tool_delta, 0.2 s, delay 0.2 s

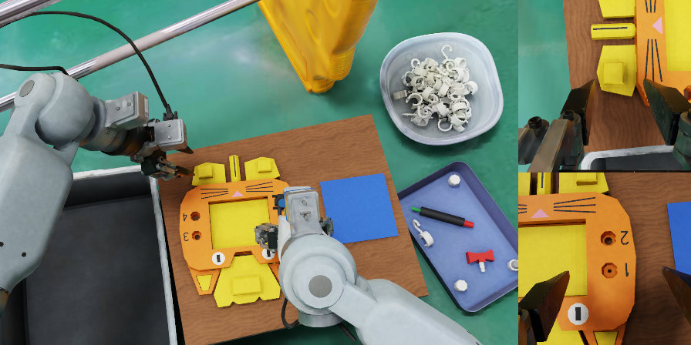R 53 975 276, -6 88 46, 99 1 11, 79. L -122 965 383, 51 86 8, 12 2 -99, 41. Camera 1193, 0 94 35, 100 0 0

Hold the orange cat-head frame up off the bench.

R501502501499500500499 L492494501498499500499
